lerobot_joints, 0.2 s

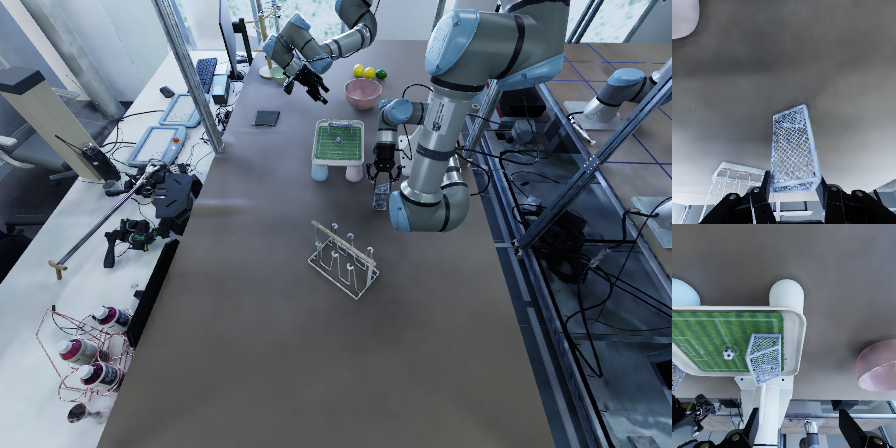R joints 48 -27 69 -151 148 13, 465 -118 225, -70 1 -71, -2 -100 0, 88. L joints -11 -122 -114 -36 -88 13, 233 303 103, 4 71 -71, -100 6 1, 55. Camera 376 1125 1004, 3 -58 -81, -100 -4 -1
{"right_j1.pos": 48.2, "right_j2.pos": -27.3, "right_j3.pos": 68.6, "right_j4.pos": -151.0, "right_j5.pos": 148.5, "right_j6.pos": 13.1, "right_grip.pos": 100, "left_j1.pos": -11.0, "left_j2.pos": -122.0, "left_j3.pos": -113.5, "left_j4.pos": -36.0, "left_j5.pos": -88.2, "left_j6.pos": 13.0, "left_grip.pos": 63}

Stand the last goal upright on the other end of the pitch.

{"right_j1.pos": 48.2, "right_j2.pos": -27.3, "right_j3.pos": 68.6, "right_j4.pos": -151.0, "right_j5.pos": 148.5, "right_j6.pos": 13.1, "right_grip.pos": 100, "left_j1.pos": -11.2, "left_j2.pos": -122.0, "left_j3.pos": -114.4, "left_j4.pos": -35.7, "left_j5.pos": -88.3, "left_j6.pos": 12.5, "left_grip.pos": 17}
